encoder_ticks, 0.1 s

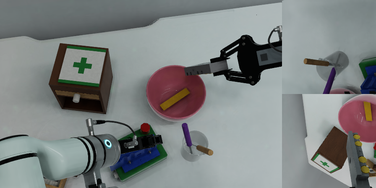R joints 27 75 -100 -52 123 81 50, 385 -201 257, 23 83 -51, -87 -7 -49, 18. L joints -46 -95 150 96 140 35 -83, 303 -55 129, 24 -59 -77, 13 80 -58, 32. Camera 96 1 806, 42 -8 -90, -18 -98 0
2352,2906,909,1456,3447,2972,2615,18,1522,963,3758,3139,3635,2449,1103,32

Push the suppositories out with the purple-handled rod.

2352,2906,909,1456,3447,2972,2615,0,1338,881,3791,3062,3655,2502,1199,28
